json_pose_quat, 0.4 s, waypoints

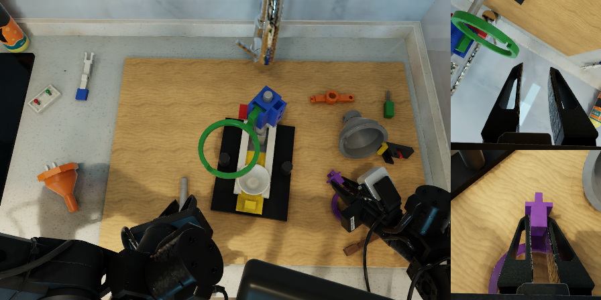R 430 -104 35, 57 65 -50, 75 -66 0, 12. L 288 154 192, 76 4 -65, -42 80 -43, 19. Camera 194 62 706, 34 10 -93, 27 -96 0
{"right": {"position": [0.430, -0.104, 0.035], "rotation": [0.208, -0.788, -0.356, -0.457], "gripper": 0.012}, "left": {"position": [0.288, 0.154, 0.192], "rotation": [0.402, -0.295, 0.859, -0.115], "gripper": 0.019}}

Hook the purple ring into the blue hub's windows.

{"right": {"position": [0.429, -0.087, 0.108], "rotation": [0.222, -0.774, -0.388, -0.449], "gripper": 0.000}, "left": {"gripper": 0.020}}
